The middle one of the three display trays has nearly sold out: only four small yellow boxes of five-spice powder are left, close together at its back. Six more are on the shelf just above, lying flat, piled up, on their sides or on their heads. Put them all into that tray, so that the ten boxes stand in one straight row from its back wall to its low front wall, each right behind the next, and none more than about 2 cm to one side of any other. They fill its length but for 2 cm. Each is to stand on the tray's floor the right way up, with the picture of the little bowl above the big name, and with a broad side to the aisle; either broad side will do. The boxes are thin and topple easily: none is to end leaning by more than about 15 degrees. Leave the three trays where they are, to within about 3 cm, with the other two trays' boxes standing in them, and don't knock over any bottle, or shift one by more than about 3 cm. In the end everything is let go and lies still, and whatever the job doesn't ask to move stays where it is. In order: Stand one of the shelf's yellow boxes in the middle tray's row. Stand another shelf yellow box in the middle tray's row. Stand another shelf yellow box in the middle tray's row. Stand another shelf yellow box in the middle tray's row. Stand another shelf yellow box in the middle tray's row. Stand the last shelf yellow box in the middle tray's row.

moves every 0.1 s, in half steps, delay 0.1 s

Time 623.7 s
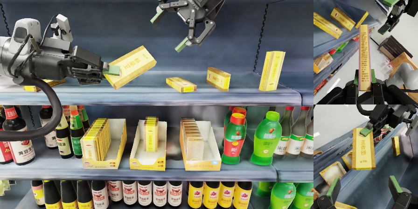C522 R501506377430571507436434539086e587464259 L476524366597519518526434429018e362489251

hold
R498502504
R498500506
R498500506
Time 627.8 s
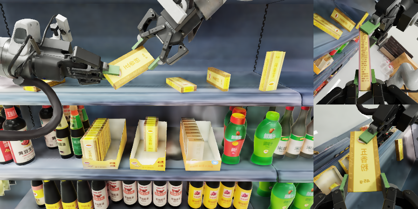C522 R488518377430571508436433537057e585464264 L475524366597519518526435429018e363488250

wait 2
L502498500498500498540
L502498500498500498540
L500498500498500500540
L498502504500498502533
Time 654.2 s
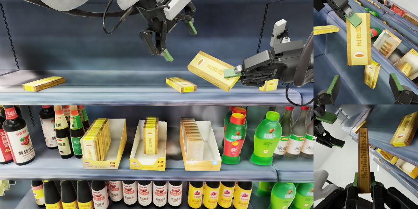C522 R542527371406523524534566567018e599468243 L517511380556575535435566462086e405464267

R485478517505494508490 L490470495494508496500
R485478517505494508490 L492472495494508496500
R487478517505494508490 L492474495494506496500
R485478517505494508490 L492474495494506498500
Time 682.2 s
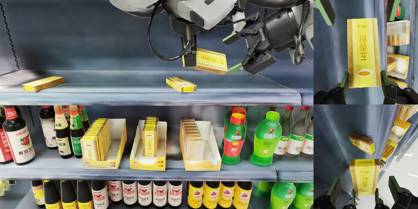C522 R546517385438556555503572431086e581473231 L522518385520569569497571430056e420463265

R525484464510472471500 L481542492512512521490
R516492473515468465500 L478550496516516525490
R509494483515464461500 L476556498516520527490
R505498490517462461500 L474560502518522529490
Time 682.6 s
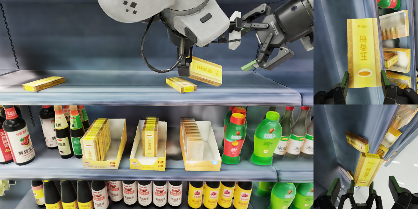C522 R550516380441562552522574436086e580476227 L519524383516568571485573433056e420463264

R500502496517462461500 L472562504518524531490
R498506500517460461500 L472566504517528533490
R494510504515460459500 L474568504517530535490
R489512507515460459500 L474570504517530537490
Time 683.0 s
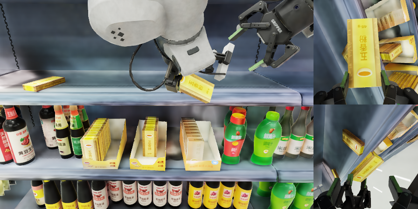C522 R551516378447569549547572449086e580476227 L515533384511565575465574442056e420463264

R487514511515460459500 L474572504515530539490
R485518513515460459500 L475574506513532541490
R487518517515460459500 L477576508513534541490
R486520519517460459500 L477578512511534543490
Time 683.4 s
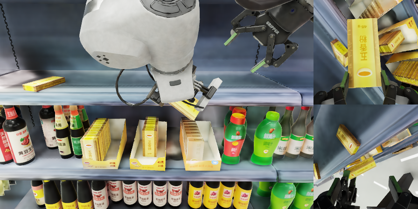C522 R550518378454576547569563465086e579475228 L509543385508560580442568454056e421463264

R486518523517460461500 L477580512509534543490
R486520525519460461500e514482531 L477580512507534545490
R484520525519460461500 L479580510507534545490
R482522525519460461500 L477580510505534544490
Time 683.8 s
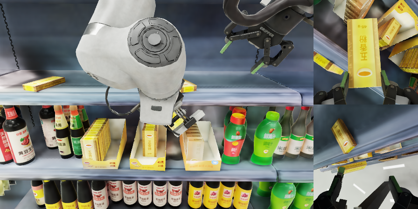C522 R550522379462580547585550484086e579474230 L503554387505556582422554468056e423463267

R480522525519458461500 L475580510505534544490
R480524523519458459500 L473578510504534546490
R482526523519458459500 L471578510504534546490
R484520519512470473500 L481558507501524532490
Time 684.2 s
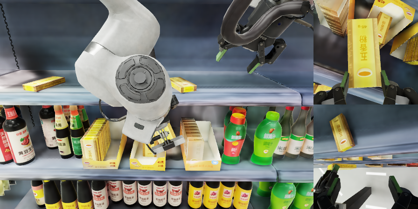C522 R549524382470582548595532504086e580473232 L498564388505554584408534483056e425463272

R485522517512472475500 L483554507502522530490
R487520515512472477500 L485548507502520528490
R487522513512472475500 L483548507502520528490
R487518511507478483500 L488540503500516522490
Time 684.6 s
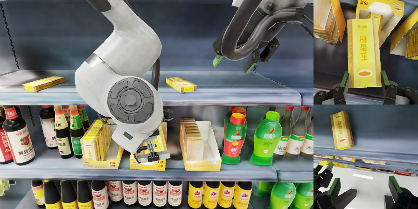C522 R548526383475583551597518518086e580473233 L494570390505553584402519494056e427464275

R487516509507480485500 L490538503501514518490
R489514509507482487500 L492534503499514516490
R489516509507484487500 L492532501499512516490
R489516509505484488500 L490532501499512516490
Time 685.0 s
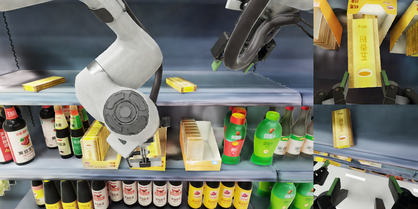C522 R548528384478583552596510525086e580473233 L492574390505553585401510500056e428464278

R489516509505484488500 L490530501499512514490
R489514509505484488500 L490532501499512514490
R487514509505484488500 L490532501499510514490
R487512507505488490500 L492528501497508510490
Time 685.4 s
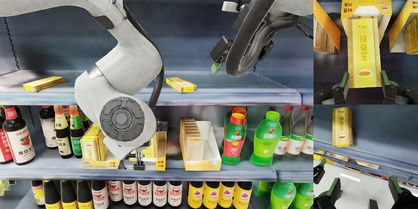C522 R548529385480582553595504530086e580472233 L490577391505552585400503504056e428464279

R487512507502490494500 L496522500498506506490
R490510505502492496500 L498518500498506504490
R492508505500492498500 L500514498498504504490
R492508505500492498500 L500514498
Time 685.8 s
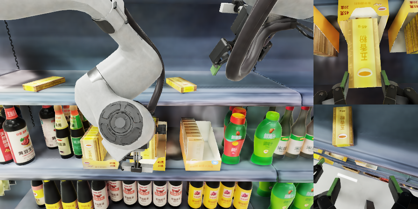C522 R548529385481582554595501532086e580472234 L490578391505552585400501505056e429464280

R490508505500494498500 L500514498
R492506505 L500514498
R494504504 L500510498
R498502502 L502506500
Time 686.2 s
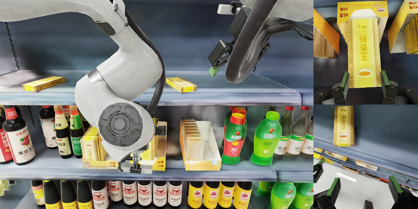C522 R547530385481582554594500534086e580472234 L489579391505553585400499506056e429464281

hold
hold
R500496500 L504498500
L504498500
L504498500
L504498500
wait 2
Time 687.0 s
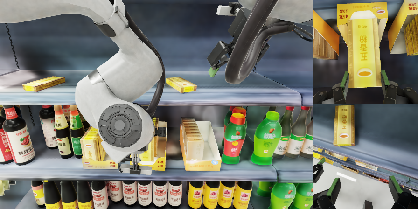C522 R546531386480582553594500535086e580472235 L489580391505553585400499506056e429465281

hold
hold
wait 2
L502504528
L503506558502500500490
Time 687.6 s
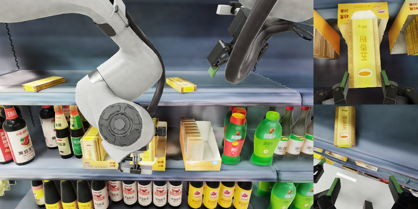C522 R546530386480582554594500535086e580472235 L490580391505553585400499507056e429465282

L506512581504500500490
L507530593
L506546597
L508548583
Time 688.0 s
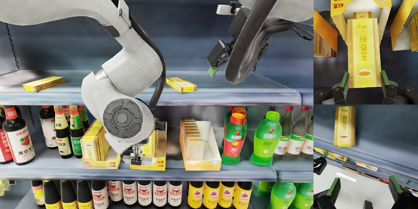C522 R546530386480582554594500535086e580472235 L490580401506551586400498508056e430466288

L510560575
L511564565
L510556551
L507554541
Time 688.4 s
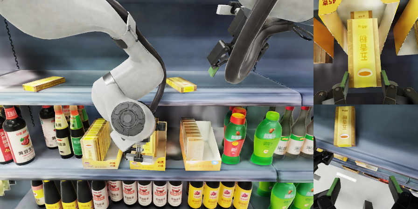C522 R546530386480582554594500535086e580472235 L490587411506552585400498508056e433470300

L505548533
L504544526504496498490
L502532520504496498490
L501528518504496498490
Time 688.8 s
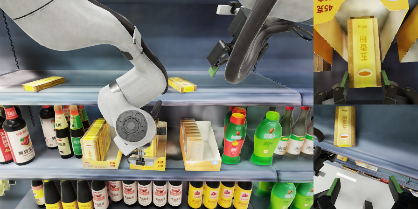C522 R546530386480582554594500535086e580472235 L491593415506553585400498509056e435474307

L501524514504496498490
L501524514504496498490
L499524512
L499518510
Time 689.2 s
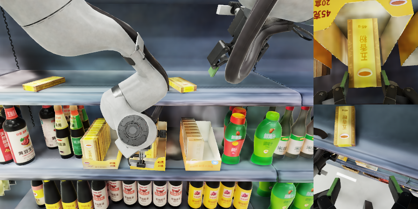C522 R546530386480582553594500535086e580472235 L491597416506552585400498508056e436476310

L499518510
L499520510
L497518508
L498514506
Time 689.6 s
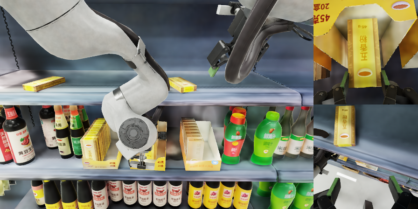C522 R546530386480582553594500535086e580472235 L492599417506552585400498508056e436477312

L498510506
L498506506
L498504504504496498490
L498504504
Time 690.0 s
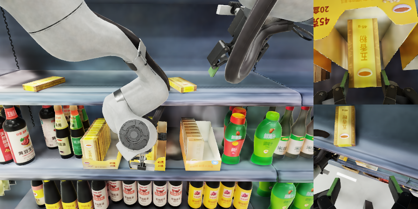C522 R546530386480582553594500535086e580472235 L492600418506552585400498508056e437478313

L498504502
hold
hold
hold
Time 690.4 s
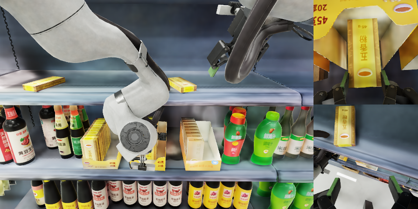C522 R546530386480582553594500535086e580472235 L491600418505551586400498507056e437478313

hold
hold
hold
R498500502 L500502498500500500530
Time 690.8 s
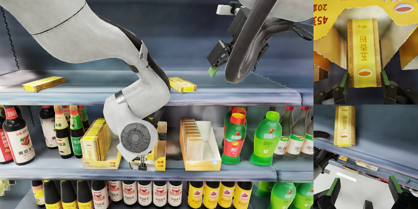C522 R546530386480582553594500535086e580472235 L491600418505551586400498507056e438478313

R496498502 L500502498500500500530
R494498504498498502500 L499498490500500500530
R492500505 L499490484500500500521
R489500507 L497474460499496490511
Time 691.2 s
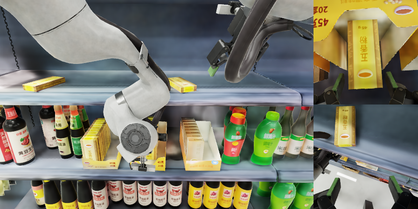C522 R546530386480582553594500535086e580472235 L492601418505551586400498507079e438478313

R487502509 L495458437499490482500
R487502509 L490440417498484474500
R485504511 L488428403498482470500
R485506511 L485426405498480472500
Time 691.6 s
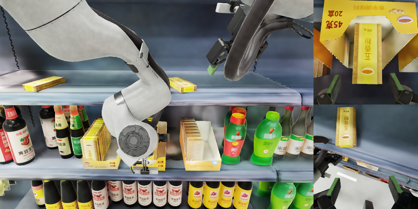C522 R545529386480582553594500535086e580472235 L492599412506551586400508503086e437475308

R483506513496498502500 L475420406496474470500
R483506513 L467418409495470467500
R485506513 L468430427494474473500
R483506515 L463424431492472471500
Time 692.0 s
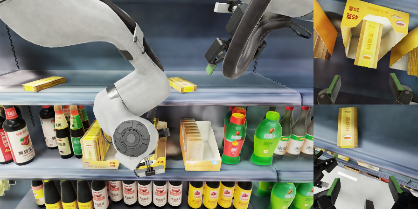C522 R544529386479583552594501535086e580471236 L491590401504552586403523491086e434469296

R483508515 L457420432490468469500
R485506513 L464434445492474475500
R485506515 L460428449492472473500
R485506515 L452426448490468471500
